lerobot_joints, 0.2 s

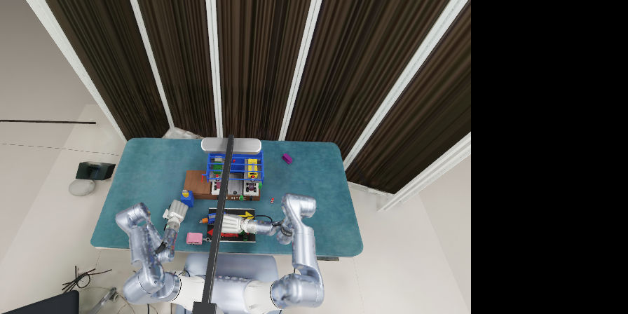R joints 90 -82 -24 -101 -76 62 -39, 300 8 104, 0 0 -100, -3 100 0, 78, tips -27 81 124, -39 145 135, -34 77 77, -48 82 64, -65 80 58. L joints -62 -88 16 -117 20 99 60, 355 284 58, 5 25 -97, 97 -23 -1, 41, tips -5 96 120, 12 127 148, 13 82 72, 32 78 72, 49 80 66. Camera -93 -35 1273, 56 3 -82, 5 -100 0
{"right_j1.pos": 90.1, "right_j2.pos": -82.2, "right_j3.pos": -24.2, "right_j4.pos": -101.5, "right_j5.pos": -76.2, "right_j6.pos": 62.4, "right_j7.pos": -39.2, "right_grip.pos": 74, "right_thumb_x.pos": -27.4, "right_thumb_y.pos": 80.8, "right_thumb_z.pos": 124.0, "right_index_x.pos": -38.6, "right_index_y.pos": 145.2, "right_index_z.pos": 134.9, "right_middle_x.pos": -34.3, "right_middle_y.pos": 77.5, "right_middle_z.pos": 77.0, "right_ring_x.pos": -47.6, "right_ring_y.pos": 81.6, "right_ring_z.pos": 64.5, "right_little_x.pos": -65.2, "right_little_y.pos": 80.3, "right_little_z.pos": 58.1, "left_j1.pos": -61.9, "left_j2.pos": -87.6, "left_j3.pos": 16.2, "left_j4.pos": -116.7, "left_j5.pos": 20.2, "left_j6.pos": 98.7, "left_j7.pos": 60.4, "left_grip.pos": 39, "left_thumb_x.pos": -4.7, "left_thumb_y.pos": 95.6, "left_thumb_z.pos": 120.2, "left_index_x.pos": 11.8, "left_index_y.pos": 126.9, "left_index_z.pos": 147.8, "left_middle_x.pos": 13.1, "left_middle_y.pos": 81.7, "left_middle_z.pos": 71.5, "left_ring_x.pos": 32.4, "left_ring_y.pos": 78.5, "left_ring_z.pos": 72.2, "left_little_x.pos": 49.3, "left_little_y.pos": 80.1, "left_little_z.pos": 65.6}

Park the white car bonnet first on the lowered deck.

{"right_j1.pos": 90.2, "right_j2.pos": -79.6, "right_j3.pos": -25.1, "right_j4.pos": -102.2, "right_j5.pos": -78.5, "right_j6.pos": 62.9, "right_j7.pos": -37.0, "right_grip.pos": 80, "right_thumb_x.pos": -27.3, "right_thumb_y.pos": 81.2, "right_thumb_z.pos": 123.7, "right_index_x.pos": -38.6, "right_index_y.pos": 144.7, "right_index_z.pos": 134.9, "right_middle_x.pos": -34.3, "right_middle_y.pos": 77.5, "right_middle_z.pos": 77.0, "right_ring_x.pos": -47.6, "right_ring_y.pos": 81.6, "right_ring_z.pos": 64.5, "right_little_x.pos": -65.2, "right_little_y.pos": 80.3, "right_little_z.pos": 58.1, "left_j1.pos": -61.9, "left_j2.pos": -86.5, "left_j3.pos": 18.5, "left_j4.pos": -117.6, "left_j5.pos": 23.9, "left_j6.pos": 98.8, "left_j7.pos": 60.0, "left_grip.pos": 25, "left_thumb_x.pos": -4.6, "left_thumb_y.pos": 95.3, "left_thumb_z.pos": 120.7, "left_index_x.pos": 11.8, "left_index_y.pos": 127.0, "left_index_z.pos": 147.8, "left_middle_x.pos": 13.1, "left_middle_y.pos": 81.7, "left_middle_z.pos": 71.5, "left_ring_x.pos": 32.4, "left_ring_y.pos": 78.5, "left_ring_z.pos": 72.2, "left_little_x.pos": 49.3, "left_little_y.pos": 80.1, "left_little_z.pos": 65.6}
